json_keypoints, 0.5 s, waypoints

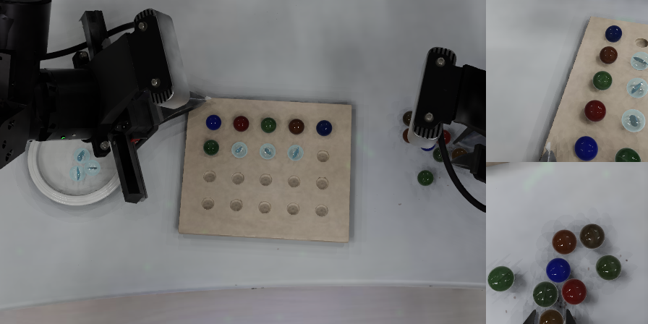R 378 -185 17, 12 40 -91, 96 -28 0, 16. L 431 51 17, 21 -82 -53, -97 -24 -2, 0. Camera 162 6 691, 30 0 -95, -3 -100 -1
{"right": {"points": [363.7, -233.1, 125.6, 360.7, -179.8, 16.6, 394.8, -189.8, 16.6]}, "left": {"points": [406.2, 149.6, 80.7, 421.7, 48.8, 16.7, 441.1, 53.6, 17.0]}}

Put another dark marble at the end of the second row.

{"right": {"points": [362.9, -232.6, 142.0, 363.7, -180.0, 33.3, 390.6, -188.1, 33.2]}, "left": {"points": [405.6, 149.6, 79.1, 420.8, 49.6, 13.8, 440.2, 54.5, 13.9]}}
